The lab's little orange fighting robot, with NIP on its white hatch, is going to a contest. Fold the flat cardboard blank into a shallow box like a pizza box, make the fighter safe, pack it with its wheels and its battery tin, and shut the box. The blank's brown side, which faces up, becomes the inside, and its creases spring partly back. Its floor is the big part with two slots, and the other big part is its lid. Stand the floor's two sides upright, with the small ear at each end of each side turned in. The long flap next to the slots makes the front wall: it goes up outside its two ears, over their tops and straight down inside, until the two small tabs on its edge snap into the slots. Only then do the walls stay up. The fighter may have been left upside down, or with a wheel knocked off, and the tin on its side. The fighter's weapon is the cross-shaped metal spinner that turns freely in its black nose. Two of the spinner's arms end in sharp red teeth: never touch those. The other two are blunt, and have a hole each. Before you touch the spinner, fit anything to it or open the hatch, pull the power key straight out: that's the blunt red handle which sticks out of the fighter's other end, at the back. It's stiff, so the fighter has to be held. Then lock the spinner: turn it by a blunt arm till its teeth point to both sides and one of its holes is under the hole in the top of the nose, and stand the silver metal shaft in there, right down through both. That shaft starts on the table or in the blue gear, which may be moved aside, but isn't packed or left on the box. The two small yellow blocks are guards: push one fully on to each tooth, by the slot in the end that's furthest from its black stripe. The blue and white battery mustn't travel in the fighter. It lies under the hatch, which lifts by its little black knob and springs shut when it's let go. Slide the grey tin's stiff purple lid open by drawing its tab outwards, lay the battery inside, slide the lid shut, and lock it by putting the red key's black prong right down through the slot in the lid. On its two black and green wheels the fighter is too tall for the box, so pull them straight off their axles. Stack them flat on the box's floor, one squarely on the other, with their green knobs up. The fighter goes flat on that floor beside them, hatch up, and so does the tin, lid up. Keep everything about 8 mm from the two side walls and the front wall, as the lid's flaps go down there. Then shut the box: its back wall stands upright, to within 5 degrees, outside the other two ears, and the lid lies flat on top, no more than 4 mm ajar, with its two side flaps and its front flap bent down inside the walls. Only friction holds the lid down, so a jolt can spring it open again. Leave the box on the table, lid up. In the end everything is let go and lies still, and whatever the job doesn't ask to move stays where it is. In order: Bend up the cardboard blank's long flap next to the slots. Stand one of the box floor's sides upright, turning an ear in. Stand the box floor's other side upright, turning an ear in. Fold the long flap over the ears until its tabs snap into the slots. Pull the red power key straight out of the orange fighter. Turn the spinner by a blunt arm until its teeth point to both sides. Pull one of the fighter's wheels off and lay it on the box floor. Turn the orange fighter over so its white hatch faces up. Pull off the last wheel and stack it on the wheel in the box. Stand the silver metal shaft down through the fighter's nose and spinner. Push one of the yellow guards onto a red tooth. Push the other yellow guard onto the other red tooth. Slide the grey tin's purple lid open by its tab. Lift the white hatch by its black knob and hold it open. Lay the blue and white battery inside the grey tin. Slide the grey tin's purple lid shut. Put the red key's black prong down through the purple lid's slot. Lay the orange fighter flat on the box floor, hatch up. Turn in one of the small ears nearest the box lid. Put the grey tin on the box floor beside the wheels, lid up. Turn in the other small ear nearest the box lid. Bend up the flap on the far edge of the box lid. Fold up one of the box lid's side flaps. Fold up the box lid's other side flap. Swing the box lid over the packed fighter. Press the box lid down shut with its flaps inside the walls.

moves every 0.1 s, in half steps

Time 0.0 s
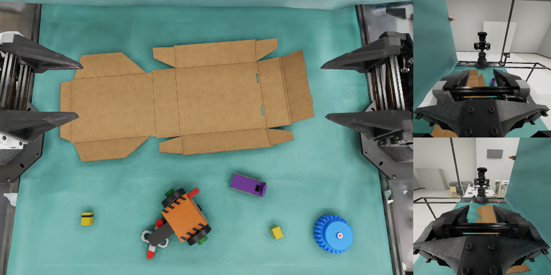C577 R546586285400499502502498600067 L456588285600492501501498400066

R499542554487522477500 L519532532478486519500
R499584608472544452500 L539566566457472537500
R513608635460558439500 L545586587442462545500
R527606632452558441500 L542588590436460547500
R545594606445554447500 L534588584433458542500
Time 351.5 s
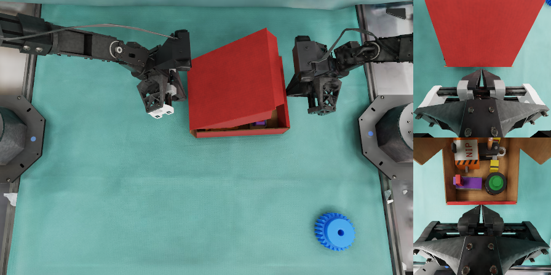C577 R552654311455589501496497600000 L488655308557581489505483402000

L488500501
L488498503
L488500503
L490500503
L492500502
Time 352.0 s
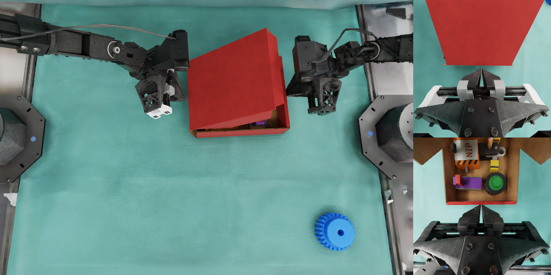C577 R552654311455589501496497600000 L487655308557581489505483402000

L495500504
hold
hold
hold
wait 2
R513460503
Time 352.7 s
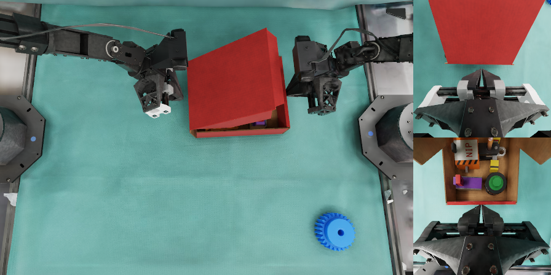C577 R553653311455589501496497600000 L486655309557581490506483402000

R526418503
R515392502501498498500
R500390506502498493500
R472392504502498491500
R454394500503498489500
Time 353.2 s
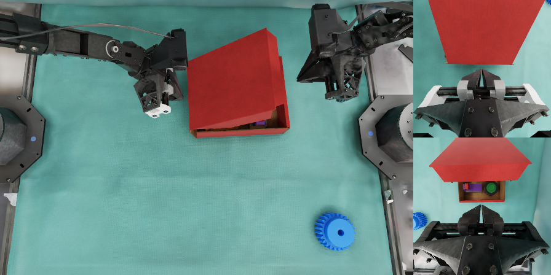C577 R552630311458591501497498600000 L486655309557581490506483402000

R441392498503496489500
R439392497503496487500
R437398499503498487500
R437404499503498487500
R429444499502498491500
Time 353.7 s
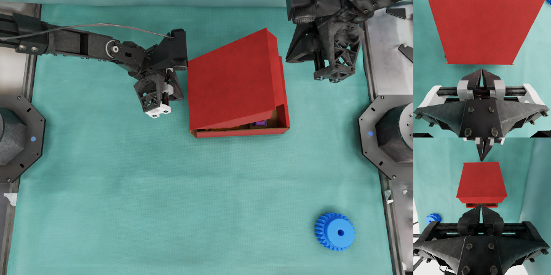C577 R540610310465594501496497600000 L486655309557581490505483402000

R425482498500500494500
R431528499
R444552499
R461546501
R497548503
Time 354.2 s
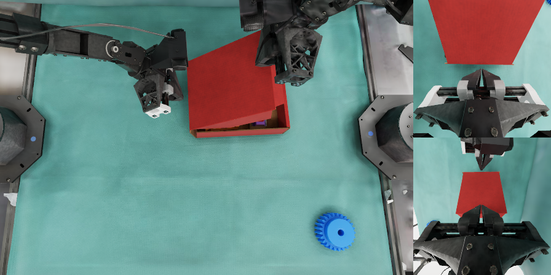C577 R527614310468595501496497600000 L486655309557581489505483402000

R530556502
R547570503
R547566505
R533544507
R525540507
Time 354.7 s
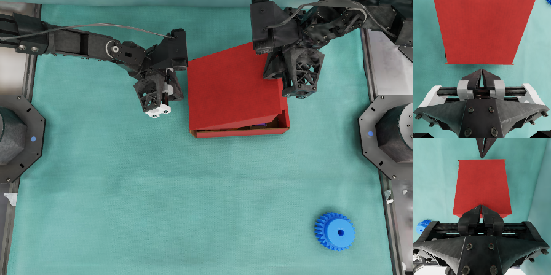C577 R533627309468595501495497600000 L486655309557581489505483402000

R521540507
R523544506
R520538505
R516532504
R514528506
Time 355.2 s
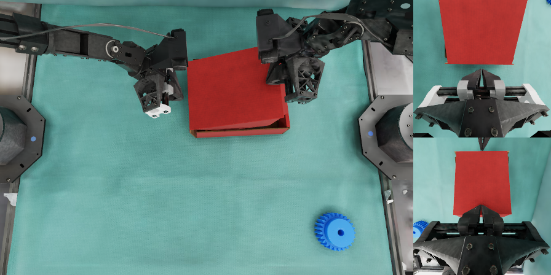C577 R536633309467594501495497600000 L486655309557581489505483402000

R512526507
R512526505
R512526505
R512524505
R512524505
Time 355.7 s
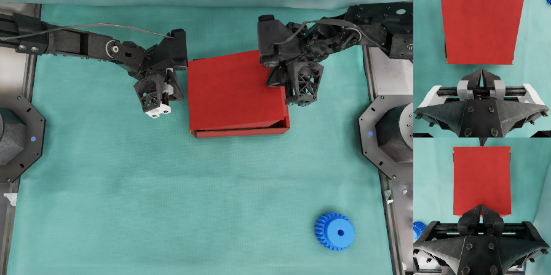C577 R537637309467594502495497600000 L486655309557581489505483402000

R510518506
R507514504
R507510504
R508510506
R508510506
R507510504
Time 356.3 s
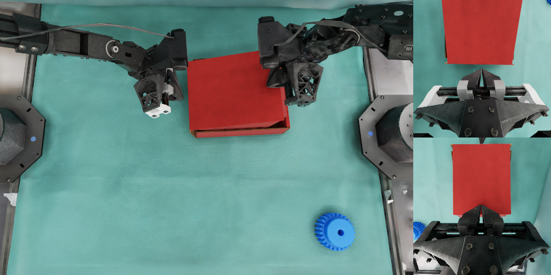C577 R538638310467594501496497600000 L486655309557581489505483402000

R505506503
R504504501
hold
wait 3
R500506500
R500512500
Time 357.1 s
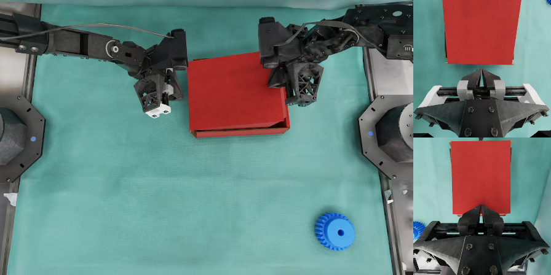C577 R538639310468595501496497600000 L486655309557581489505483402000

R501516502
R502516501
R501514502
R501514502
R500514500
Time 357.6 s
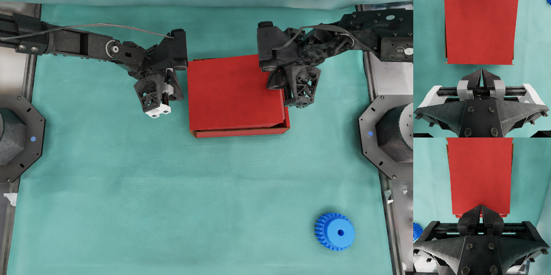C577 R539643310468595501496497600000 L486655309557581489505483402000

R500516500
R502512499
R502514499
R500514500
R500510500
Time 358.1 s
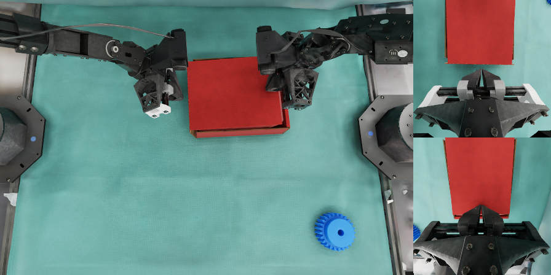C577 R539646311468595501496497600000 L486655309557581489505483402000

R500510500
R500514500
R500510500
R500512500
R500512500
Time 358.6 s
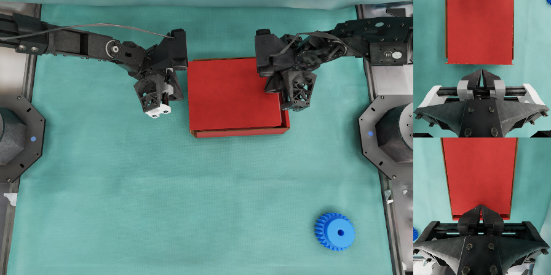C577 R539648311468595501496497600000 L486655309557581489505483402000

R502510499
hold
R500500500
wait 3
R517486501
R534472501
